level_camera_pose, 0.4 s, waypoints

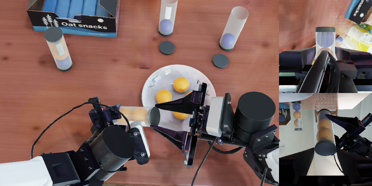R 43 608 248, -96 13 24, -24 0 -97, 44. L -37 653 270, 24 55 80, -28 -75 60, 41. Camera 741, 1 90 44, 100 -1 0
R511652312404513524476500403044 L491663317524555580472425560041

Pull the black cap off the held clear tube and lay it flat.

R520651317407523528470497405000 L489664318521555581472424559000
